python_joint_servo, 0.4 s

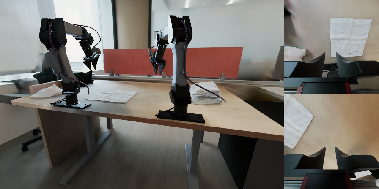R joints 23 101 95 -56 -6 -17, 373 -145 176, 39 28 -88, 65 -76 5, 37. L joints 9 72 74 -65 8 7, 262 332 203, 47 -7 -88, -1 -100 7, 40. Camera -583 -277 274, 93 25 -27, 26 -97 0
right.servo_j([0.399, 1.769, 1.664, -0.971, -0.106, -0.292])
right.gripper.move(0.037)
left.servo_j([0.162, 1.263, 1.300, -1.133, 0.146, 0.120])
left.gripper.move(0.040)

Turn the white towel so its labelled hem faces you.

finish()
